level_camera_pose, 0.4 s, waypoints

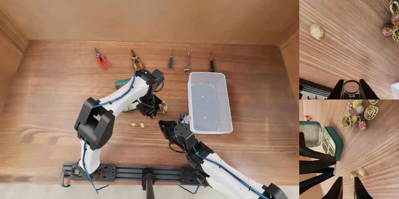R 55 772 187, -54 56 62, 36 83 -43, 13. L 15 771 226, 19 92 -34, 80 5 60, 18. Camera 857, 0 93 37, 100 0 0
R514693297446556562536583457013 L504693306519592466580505560018

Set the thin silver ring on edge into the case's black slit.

R512688299446552566534585460013 L504691308520593468579504561015
